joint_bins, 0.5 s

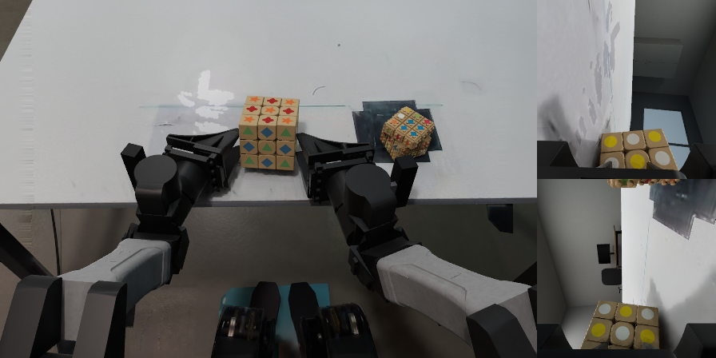R joints 21 128 80 41 11 92, 590 -10 56, 98 18 -12, -12 -1 -99, 38. L joints -7 131 82 44 14 -91, 613 96 47, 93 -35 -9, 10 1 100, 38. Camera 110 48 629, 59 0 -81, -2 -100 -1

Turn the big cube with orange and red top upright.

128 128 127 129 127 130 133 128 129 128 129 127 128 132
